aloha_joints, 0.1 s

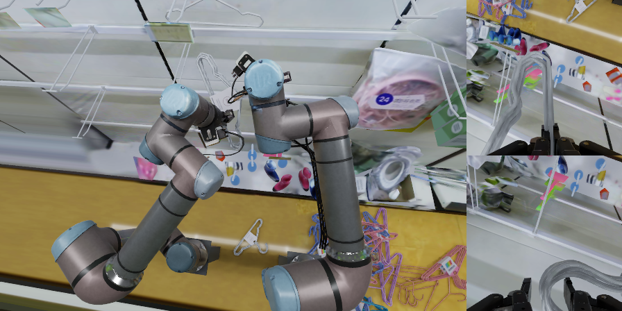R joints 107 -85 57 -99 -103 -5, 572 -20 1305, 63 -4 -78, -24 94 -24, 41. L joints 53 -102 78 -89 -85 -54, 467 124 1216, 38 -16 -91, -28 92 -28, 5. Camera 81 -13 1883, 37 12 -92, 12 -99 -8
[0.933, -1.785, 1.368, -1.560, -1.482, -0.951, 0.06, 1.872, -1.480, 0.990, -1.724, -1.791, -0.095, 0.47]

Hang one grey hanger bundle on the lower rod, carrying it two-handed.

[0.933, -1.785, 1.369, -1.560, -1.482, -0.951, 0.00, 1.883, -1.485, 0.946, -1.676, -1.797, -0.085, 0.46]
